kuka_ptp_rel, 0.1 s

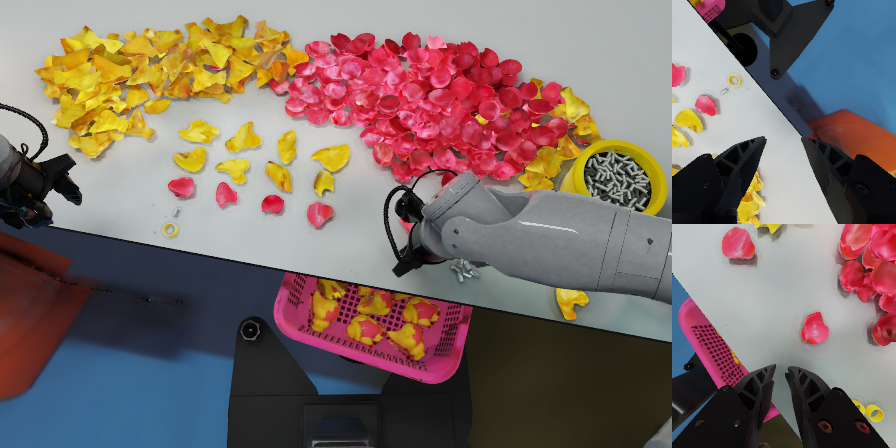R joints -3 -39 -24 -116 116 48 -37, 343 -126 63, 12 12 -99, 67 -74 0, 18. L joints -1 -13 12 -84 10 -42 -74, 389 457 132, 0 0 -100, -64 76 1, 43. Camera 129 1 853, 32 1 -95, 1 -100 -1

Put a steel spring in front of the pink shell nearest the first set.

R: PTP_REL {A1 -0.41, A2 3.24, A3 -0.39, A4 -2.14, A5 2.31, A6 -4.16, A7 -3.03}
R: GRIP(16.7)
L: GRIP(43.1)
